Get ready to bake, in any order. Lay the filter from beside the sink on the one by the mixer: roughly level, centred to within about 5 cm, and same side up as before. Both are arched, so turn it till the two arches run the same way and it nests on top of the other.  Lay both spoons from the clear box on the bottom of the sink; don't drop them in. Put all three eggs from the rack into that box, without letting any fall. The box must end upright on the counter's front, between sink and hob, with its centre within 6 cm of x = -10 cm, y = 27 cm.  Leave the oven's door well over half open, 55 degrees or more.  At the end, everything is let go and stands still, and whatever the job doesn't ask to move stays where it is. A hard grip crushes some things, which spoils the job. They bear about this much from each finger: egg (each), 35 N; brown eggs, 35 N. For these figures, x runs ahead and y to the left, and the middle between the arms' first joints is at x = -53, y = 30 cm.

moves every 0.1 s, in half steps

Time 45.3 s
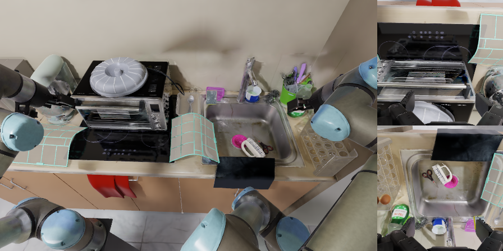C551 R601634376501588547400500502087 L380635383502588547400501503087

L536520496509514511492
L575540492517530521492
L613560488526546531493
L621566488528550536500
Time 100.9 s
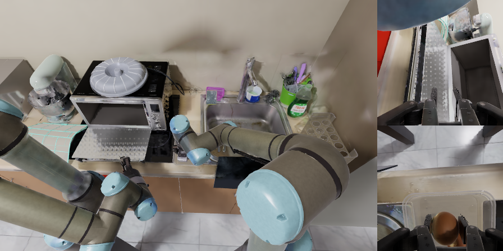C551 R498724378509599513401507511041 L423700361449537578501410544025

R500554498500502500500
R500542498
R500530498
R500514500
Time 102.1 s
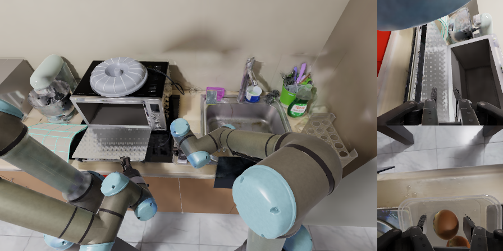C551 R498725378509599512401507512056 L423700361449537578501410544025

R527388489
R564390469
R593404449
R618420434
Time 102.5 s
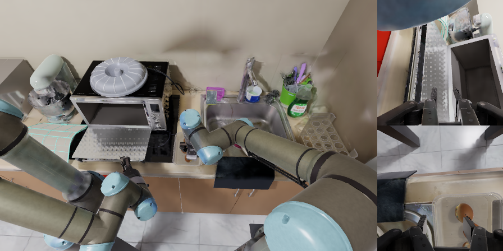C551 R511706371509599513401507512056 L423700361449537578501410544025

R618422430
R618428432
R616428432
R599440443
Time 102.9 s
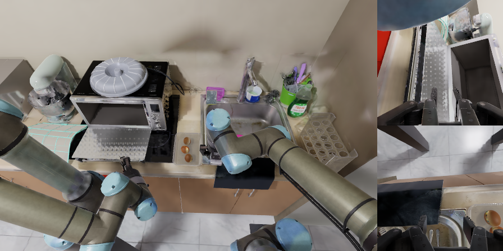C551 R532693359509599513401507512056 L423700361449537578501410544025

R581450452
R543474474
R519488489
hold
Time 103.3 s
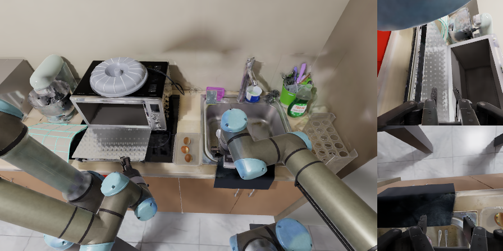C551 R540688354509599513401507512056 L423700361449537578501410544025

hold
hold
hold
hold
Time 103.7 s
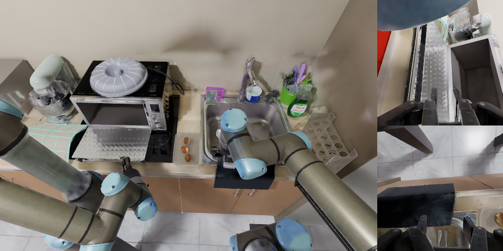C551 R540688354509599513401507512056 L423700361449537578501410544025

hold
hold
hold
hold
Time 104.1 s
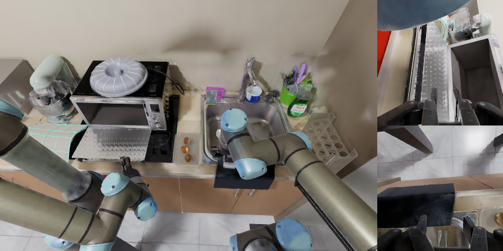C551 R540688354509599513401507512056 L423700361449537578501410544025

hold
hold
hold
hold
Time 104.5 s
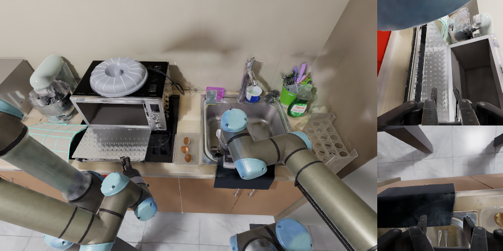C551 R540688354509599513401507512056 L423700361449537578501410544025

done
